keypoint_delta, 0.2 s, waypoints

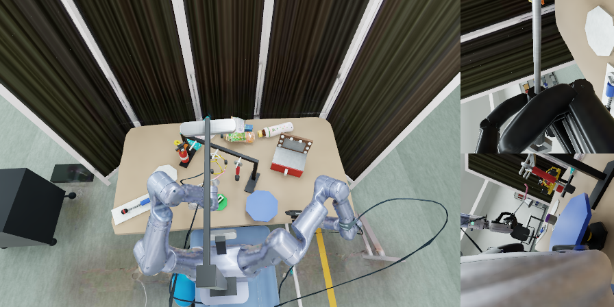R 256 1190 333, -93 1 38, 15 93 35, 36, tips -11 91 131, -25 116 151, -27 73 96, -43 81 86, -57 79 69. L -211 1096 418, -74 13 66, -12 94 -31, 20, tips 18 88 119, 43 104 141, 37 72 85, 53 78 76, 67 77 62. Camera 1331, -1 88 48, 100 1 0

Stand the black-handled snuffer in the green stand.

R504473534492487448489483485t500500500i500499500r500500500 L507471489546519531538557521t500500501i500499500
